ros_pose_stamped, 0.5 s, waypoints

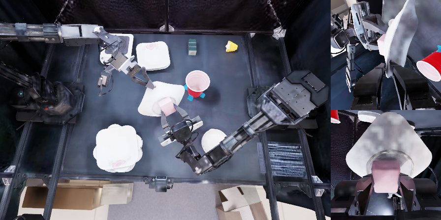R -84 -19 198, 88 46 -6, -47 87 -17, 35. L -27 39 254, -54 -69 -48, 59 10 -80, 7. Camera -314 -22 805, 35 2 -94, 3 -100 -1
right_pose: {position: {x: -0.0835, y: -0.0192, z: 0.1978}, orientation: {x: -0.233, y: 0.691, z: 0.107, w: 0.676}}
right_gripper: {position: 0.0351}
left_pose: {position: {x: -0.0267, y: 0.0388, z: 0.2539}, orientation: {x: -0.442, y: -0.738, z: 0.507, w: 0.061}}
left_gripper: {position: 0.0075}

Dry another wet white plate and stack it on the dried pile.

right_pose: {position: {x: -0.0565, y: -0.0605, z: 0.2048}, orientation: {x: -0.232, y: 0.693, z: 0.102, w: 0.675}}
right_gripper: {position: 0.0000}
left_pose: {position: {x: -0.0289, y: 0.0384, z: 0.2537}, orientation: {x: -0.447, y: -0.735, z: 0.507, w: 0.066}}
left_gripper: {position: 0.0000}
